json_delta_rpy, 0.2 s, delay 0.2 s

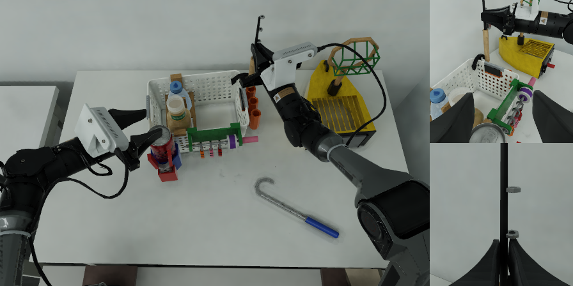R 531 -58 271, 92 39 4, 39 -92 -2, 6. L 315 164 304, 59 -75 -29, -78 -62 0, 49. Camera 3 14 854, 44 3 -90, 2 -100 -3

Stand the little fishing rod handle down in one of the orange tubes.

{"right": {"position": {"x": 0.3, "y": 0.3, "z": 0.5}, "grip": 0.00}}
